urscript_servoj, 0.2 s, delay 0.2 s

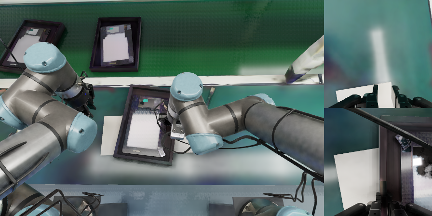R joints 109 -85 136 -143 -86 27, 323 -36 37, 1 7 -100, 14 99 7, 11. L joints 62 -101 136 -125 -90 72, 359 267 108, 0 1 -100, 98 -18 0, 26. Camera 74 -14 779, 40 3 -91, 0 -100 -4
servoj([1.9053, -1.4774, 2.3687, -2.4887, -1.5087, 0.4769]) # right
rq_move(222) # right
servoj([1.0799, -1.7701, 2.3794, -2.1740, -1.5663, 1.2589]) # left
rq_move(179) # left

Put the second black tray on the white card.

servoj([1.9056, -1.4750, 2.3705, -2.4942, -1.5092, 0.4773]) # right
rq_move(248) # right
rq_move(178) # left
